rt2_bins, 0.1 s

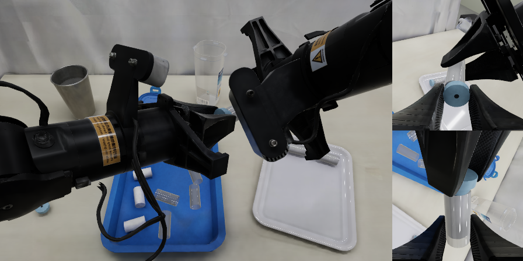R 287 -87 269, 51 35 -79, 64 45 62, 22. L 253 -40 275, 55 -78 -29, -74 -62 26, 24. Camera 19 -16 506, 68 0 -73, 1 -100 1

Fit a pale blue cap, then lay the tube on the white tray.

0 128 128 128 128 128 128 255 128 128 127 122 116 127 255
